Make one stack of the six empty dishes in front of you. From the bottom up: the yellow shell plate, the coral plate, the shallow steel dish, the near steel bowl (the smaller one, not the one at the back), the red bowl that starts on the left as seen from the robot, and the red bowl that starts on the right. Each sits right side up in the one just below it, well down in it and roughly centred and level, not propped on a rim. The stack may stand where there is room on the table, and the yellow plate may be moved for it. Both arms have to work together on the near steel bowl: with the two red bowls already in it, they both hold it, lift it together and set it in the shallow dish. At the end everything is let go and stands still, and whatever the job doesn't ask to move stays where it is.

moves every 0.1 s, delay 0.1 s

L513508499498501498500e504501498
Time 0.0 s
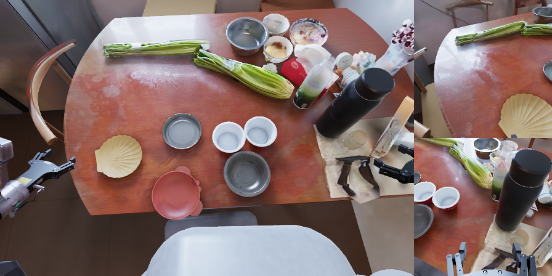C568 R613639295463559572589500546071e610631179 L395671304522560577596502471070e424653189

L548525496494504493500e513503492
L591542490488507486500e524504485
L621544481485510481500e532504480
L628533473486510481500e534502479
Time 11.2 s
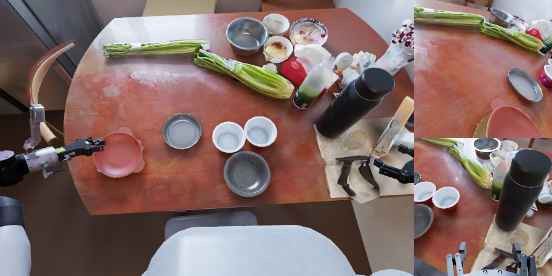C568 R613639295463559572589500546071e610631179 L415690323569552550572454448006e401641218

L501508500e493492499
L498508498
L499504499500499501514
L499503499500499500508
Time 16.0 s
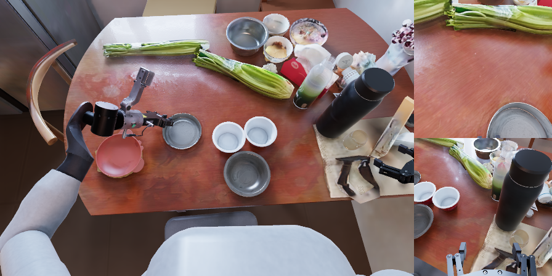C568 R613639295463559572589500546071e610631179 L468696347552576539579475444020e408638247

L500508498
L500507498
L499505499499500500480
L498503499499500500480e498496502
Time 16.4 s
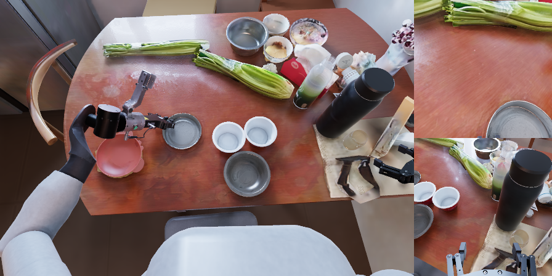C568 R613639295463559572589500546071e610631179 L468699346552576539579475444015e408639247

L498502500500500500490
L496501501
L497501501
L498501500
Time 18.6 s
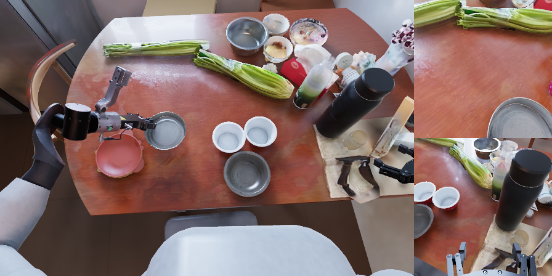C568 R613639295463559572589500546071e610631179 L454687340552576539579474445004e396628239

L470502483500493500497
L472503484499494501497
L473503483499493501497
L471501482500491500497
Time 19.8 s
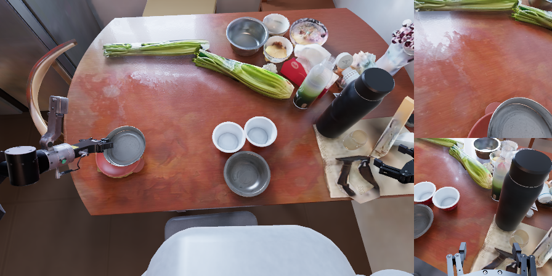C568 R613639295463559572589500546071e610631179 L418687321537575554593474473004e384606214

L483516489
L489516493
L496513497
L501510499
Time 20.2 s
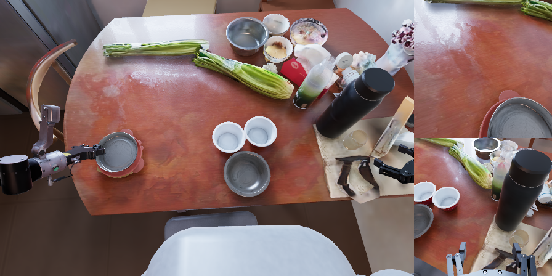C568 R613639295463559572589500546071e610631179 L412691318535576554593475474004e384602213

L500507499
L499503499500500500514
L500502499500500500511
L499499499499500500513
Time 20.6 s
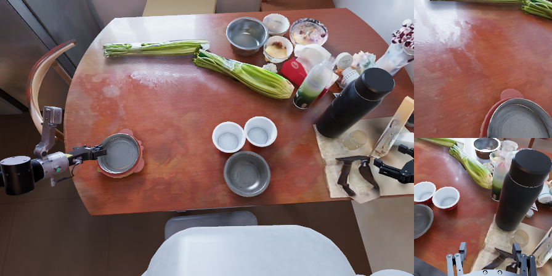C568 R613639295463559572589500546071e610631179 L413693318536576555593475474010e384604213

L498497499499500500506
L496489500500499500506
L495483501
L498476500
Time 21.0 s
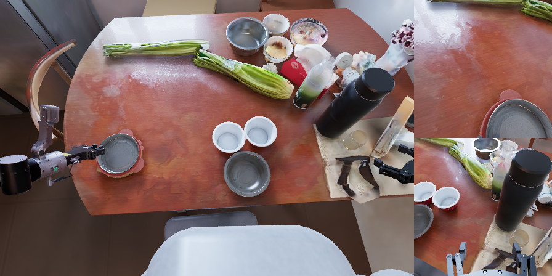C568 R613639295463559572589500546071e610631179 L412690318536576554593474475020e384601213

L503472498
L508467498
L512465496
L512471496
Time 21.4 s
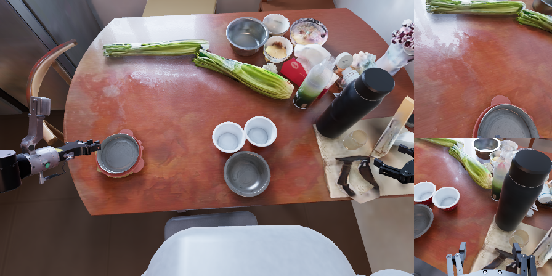C568 R613639295463559572589500546071e610631179 L414678317536576554593474475021e384591212

L509479497
L504490498
L501498499
hold
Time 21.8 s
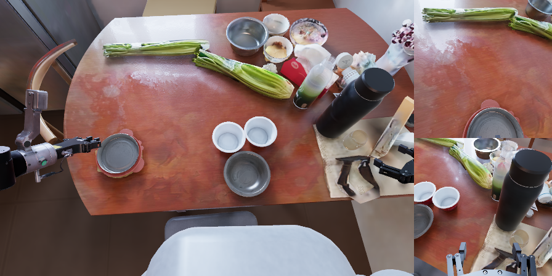C568 R613639295463559572589500546071e610631179 L417670316535576555593475475021e384584211

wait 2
R500501501e500501501
R498505504500500502500e499505504
R495510508500500505500e499510508
R493515513500499507500e498515513
R489519517500499509500e497520517
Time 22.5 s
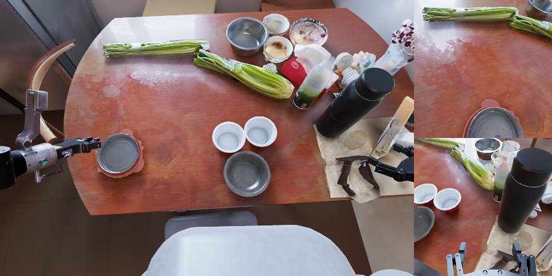C568 R612642297461557572589504546071e609634182 L417671316535576554593475475021e384584211

R483522522499498510500e496523522
R477526526499496511500e496525527
R468527530499494511500e495525531
R460527532498493511500e494525535
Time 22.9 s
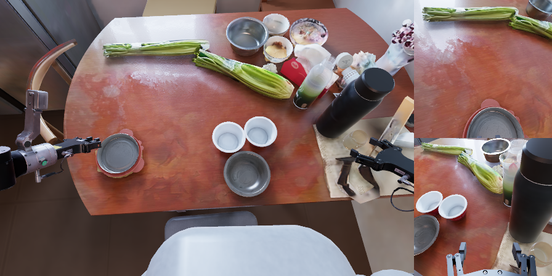C568 R605652306450552569586517549071e608643191 L417671316535576554593475475021e384584211

R453526535498492510500e493524539
R446525536498490509500e493522542
R439523535497488507500e492520546
R435521533497486505500e492516549
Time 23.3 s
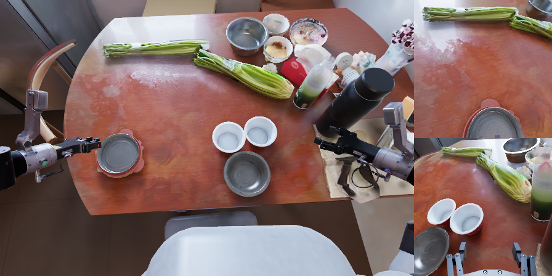C568 R585664320436548560576529558071e606652206 L417671316535576554593475475021e384584211

R431516531498485502500e492512550
R431514527498484499500e492508550
R434512523498484497500e491505549
R438511518499485496500e491501547
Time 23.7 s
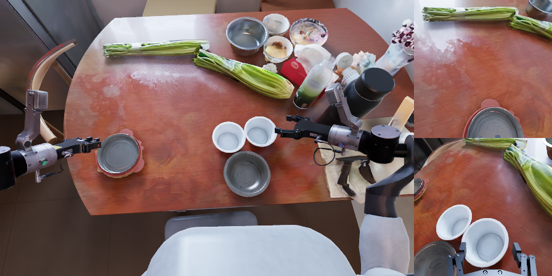C568 R558672332425550543562533571071e603656226 L417671316535576554593475475021e384584211

R443509515500486494500e492498544
R451509512500487491500e493495542
R458508510501488491500e493493539
R466507509501489491500e494492534
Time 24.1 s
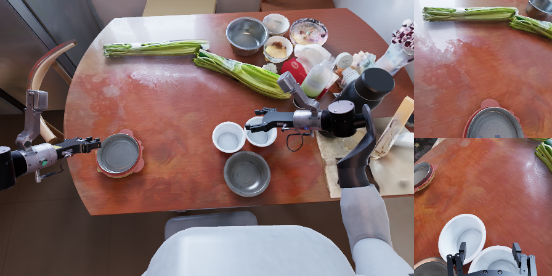C568 R537677337423558527550528582071e601655242 L417671316535576554593475475021e384584211

R474507507501491491500e495492529
R480504506501493493500e496492522
R486504504501495495500e497494516
R492502503501497497500e498497509
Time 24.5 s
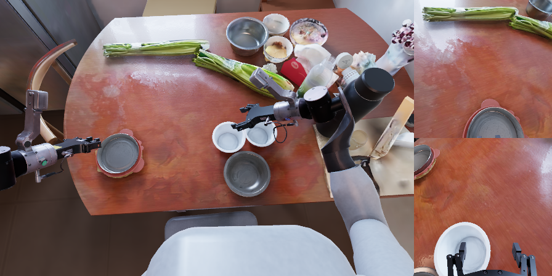C568 R527680340428567519543522588071e599653253 L417671316535576554593475475021e384584211

R497501502e499499503
hold
hold
hold
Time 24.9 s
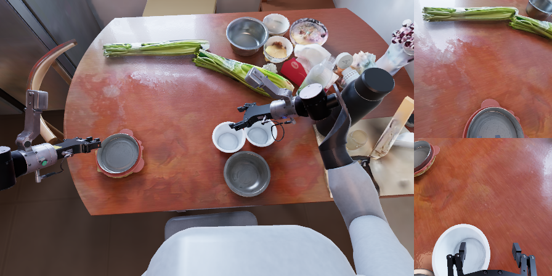C568 R526681340429568518542521588071e599652255 L417671316535576554593475475021e384584211

hold
R500502499500500500460
R500505498500500500460
R500507498500500500468
R500507498500500500487e510495499
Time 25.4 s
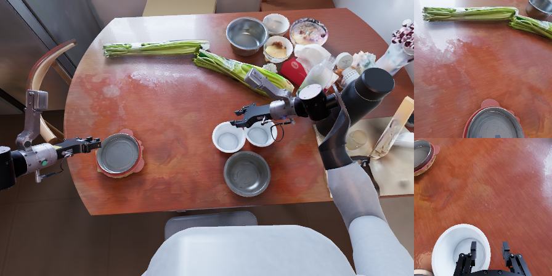C568 R526682340429568518541520589035e599652254 L417671316535576554593475475021e384584211

R500507498500501500495e512494500
R504509498
R501510497
R500514496
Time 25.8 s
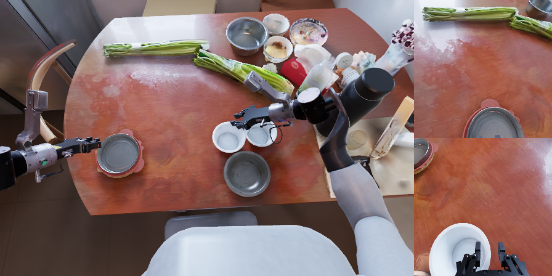C568 R526684340429567519542520589027e601651254 L417671316535576554593475475021e384584211

R500512497
R499510497e504498500
R499510497e505497500
R502509498
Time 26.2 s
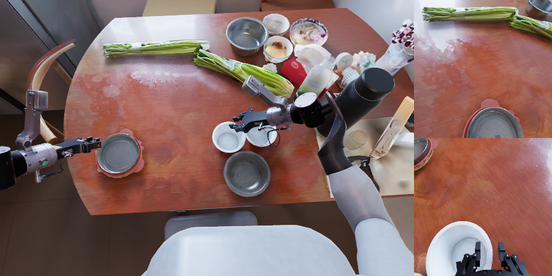C568 R525688339428567519542520589027e601651253 L417671316535576554593475475021e384584211

R502506499
R502504499499500499474
R501503499499500499474
R501501500500500500486
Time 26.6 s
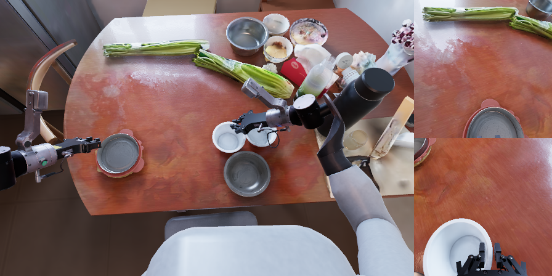C568 R525690338429568518542520589013e602651252 L417671316535576554593475475021e384584211

R501501500500500500491
R502501500500500500491
R502501499500500500491
R501497499
R501492499
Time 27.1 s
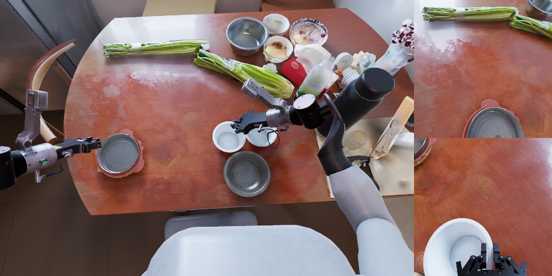C568 R525690338429568518542520589010e602651253 L417671316535576554593475475021e384584211

R500483500
R500477501
R504471493
R508470484
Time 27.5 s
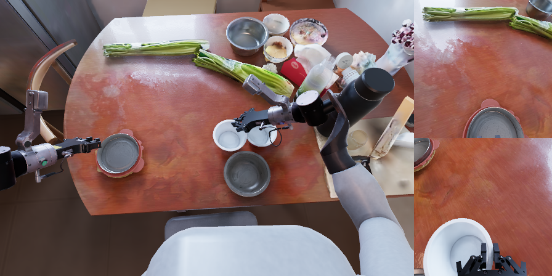C568 R525684337429568518542521588010e604650253 L417671316535576554593475475021e384584211

R509477481
R508485483e518492490
R505493490e512493495
R503500497
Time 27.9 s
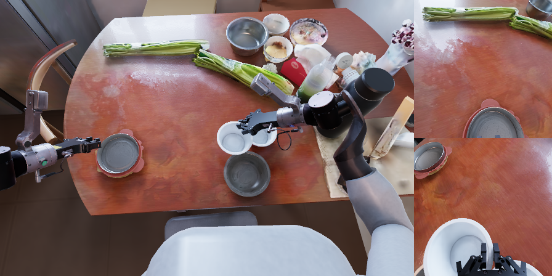C568 R528675331428567518542521589010e610647249 L417671316535576554593475475021e384584211

hold
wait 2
R502500494
R505500489
R507500488
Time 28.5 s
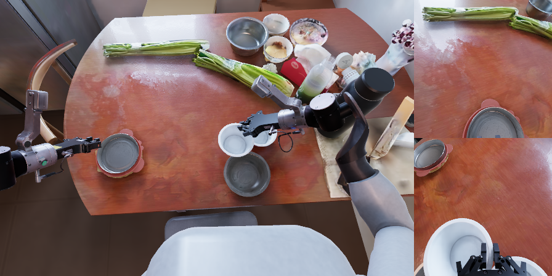C568 R529675329429568518542520589010e611647248 L417671316535576554593475475021e384584211

R506500487
R506500487
R507500486
R507500487
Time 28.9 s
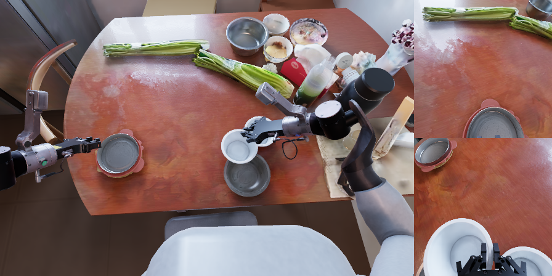C568 R531675324429568518542520589010e614647243 L417671316535576554593475475021e384584211

R506500487e511494488
R506500487e511493488
R508500487
R507502487
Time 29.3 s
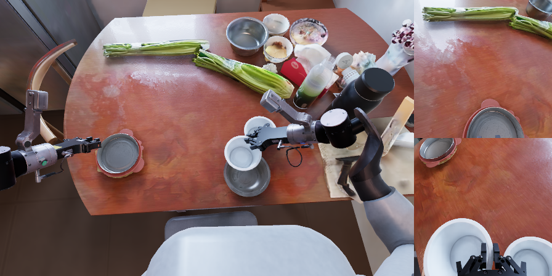C568 R534675318429568518542520589010e617645237 L417671316535576554593475475021e384584211

R506504487
R506505487
R506505487
R506505487
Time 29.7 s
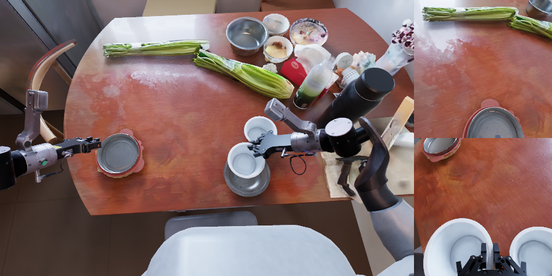C568 R536676313429568518542520589010e620644231 L417671316535576554593475475021e384584211

R506505487
R506505487
R504504491
R502507496
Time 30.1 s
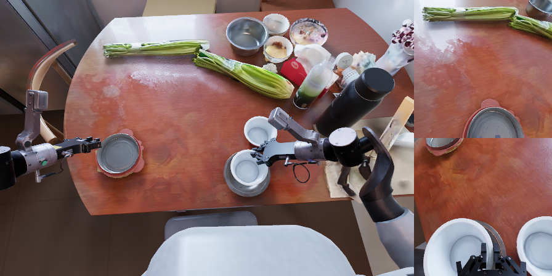C568 R538679308429568518542520589010e621643226 L417671316535576554593475475021e384584211

R501511499
R501515500
R499516499
R499511500
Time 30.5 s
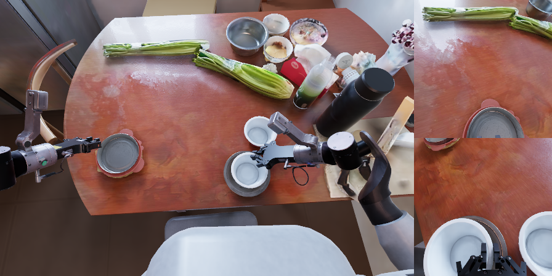C568 R539683308429568518542520589010e621643224 L417671316535576554593475475021e384584211

R500509499
R500510500
R500509500
R499506500
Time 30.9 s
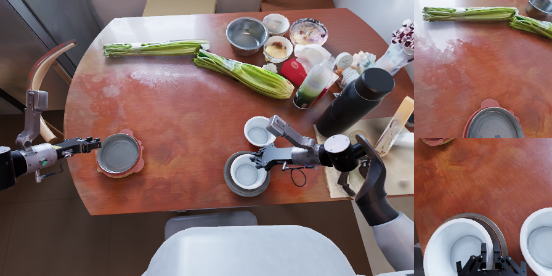C568 R539687308429568518542520589010e620644223 L417671316535576554593475475021e384584211

R499503500500500500514
R499501500500500500509
R500497501500500500512
R500494502500500500505
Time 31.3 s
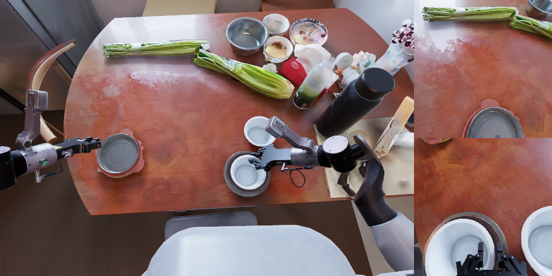C568 R539688307429568518542520589019e620644224 L417671316535576554593475475021e384584211

R501486504500500501506
R502481505
R503478509
R503476511
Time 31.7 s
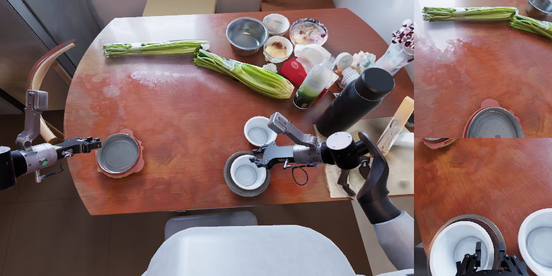C568 R539683308429568517542522588025e621643225 L417671316535576554593475475021e384584211

R503479513
R503483514
R502490509
R501496504
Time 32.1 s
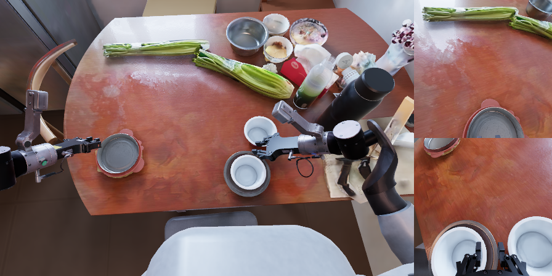C568 R541676313429568518542521588025e622642229 L417671316535576554593475475021e384584211

hold
hold
R503501510500503500500e500500503
R514505533501510500500e498501510
R527511558501518500500e496502516
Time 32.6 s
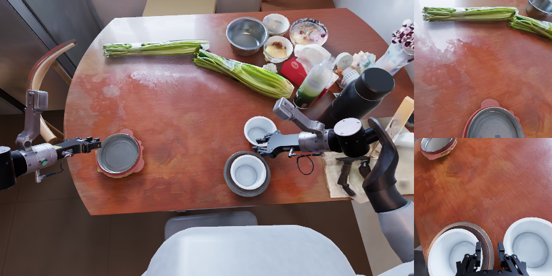C568 R542677316429568521545521587025e621642231 L417671316535576554593475475021e384584211

R535514569500522500500e494502521
R535512562500521500500e494501520
R525507541500514500500e496500514
R510503517500505500500e498500506
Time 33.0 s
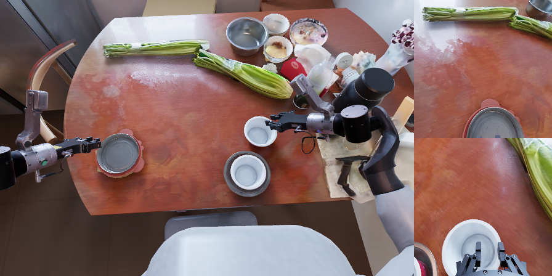C568 R556682340438568539568520571025e620642238 L417671316535576554593475475021e384584211

R501500504
hold
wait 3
R498504500
R498509499
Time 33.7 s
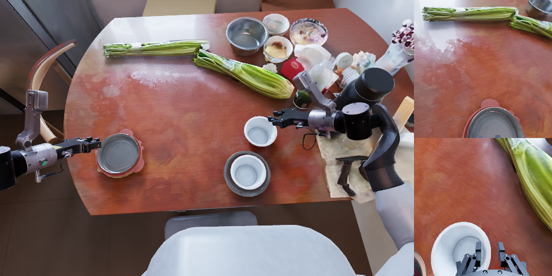C568 R558683343439568541569520569025e620642239 L417671316535576554593475475021e384584211

R498515498
R499517497
R499512497
R500509498
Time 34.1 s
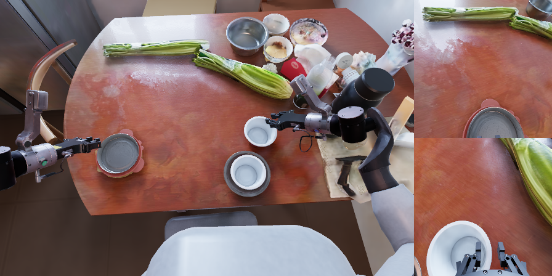C568 R557687342439568541569520569025e619643238 L417671316535576554593475475021e384584211

R500509498
R500508498
R500506498
R500504499500501500475
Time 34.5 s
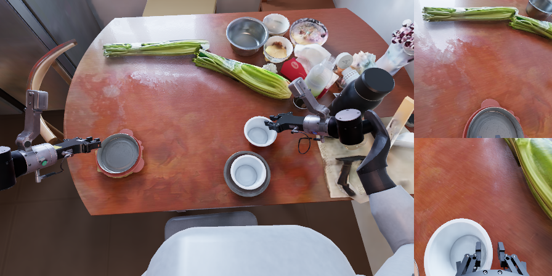C568 R556689342439568541569520569025e618644238 L417671316535576554593475475021e384584211

R501503499500501500475
R500501499500500500486
R500501500500500500491
R500501500500500500491
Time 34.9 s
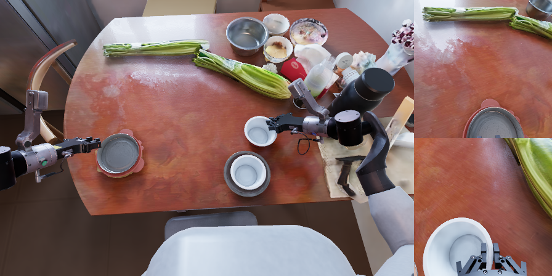C568 R556690342439568542570520569010e618644237 L417671316535576554593475475021e384584211

R500501500500500500491
R500495500
R500489500
R500476498
R499467495
R494464481
